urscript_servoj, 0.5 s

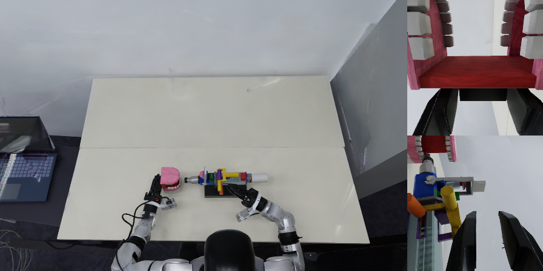R joints -10 -24 1 -9 -51 -50 7, 277 -32 176, 50 86 14, -7 -12 99, 21. L joints -10 69 -41 1 26 6 37, 338 236 92, 97 -22 0, 0 1 -100, 44. Camera -9 57 1138, 45 0 -89, -2 -100 -1
servoj([-0.1762, -0.4229, 0.0178, -0.1573, -0.8885, -0.8760, 0.1226]) # right
rq_move(188) # right
servoj([-0.1813, 1.1990, -0.7149, 0.0164, 0.4582, 0.1127, 0.6427]) # left
rq_move(118) # left

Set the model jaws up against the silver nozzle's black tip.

rq_move(189) # right
servoj([-0.1888, 1.1608, -0.7364, 0.0351, 0.4814, 0.1206, 0.6483]) # left
rq_move(255) # left
